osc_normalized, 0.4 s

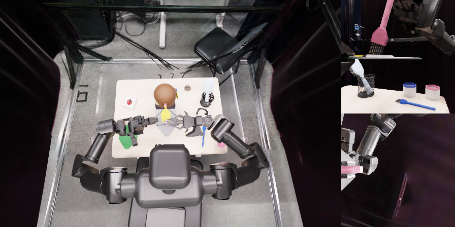R 304 -6 341, 1 100 0, 96 -1 27, 9. L 365 65 199, 18 -98 0, 0 0 -100, 2. Camera 25 1 1270, 33 -2 -94, -4 -100 1

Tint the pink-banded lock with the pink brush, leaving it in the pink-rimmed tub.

[-0.002, -0.001, 0.161, 0.000, 0.001, 0.001, 1.00, 0.006, -0.001, 0.009, -0.001, 0.000, 0.003, 1.00]
